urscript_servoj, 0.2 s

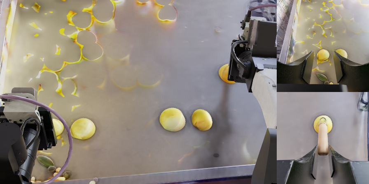R joints -7 131 110 -23 0 0, 592 -280 93, 72 -8 -69, -12 -99 0, 23. L joints 0 82 34 35 0 0, 422 207 149, 98 -1 -22, -1 -100 0, 47. Camera -1 1 852, 57 -2 -82, -1 -100 2
servoj([-0.1225, 2.2864, 1.9258, -0.4001, -0.0024, -0.0027]) # right
rq_move(186) # right
servoj([-0.0015, 1.4345, 0.5940, 0.6168, 0.0061, -0.0038]) # left
rq_move(117) # left

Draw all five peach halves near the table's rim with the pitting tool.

servoj([-0.1265, 2.1158, 1.7267, -0.5110, -0.0126, 0.0012]) # right
rq_move(255) # right
rq_move(115) # left
